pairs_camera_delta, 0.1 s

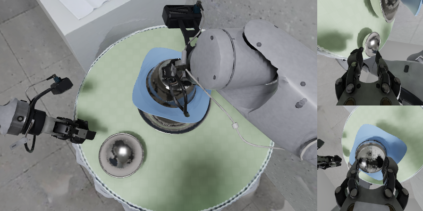R 43 -73 559, -26 -5 96, 96 -12 25, 68. L -181 73 628, 77 28 58, 60 -1 -80, 32. Camera 715, 0 -34 -94

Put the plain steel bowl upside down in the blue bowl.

R: position x=-2 y=+3 z=+4 rotation rx=+1.4 ry=+2.9 rz=-2.2 grip=-40 | L: position x=-1 y=+8 z=+8 rotation rx=+0.5 ry=-1.9 rz=+2.4 grip=+1
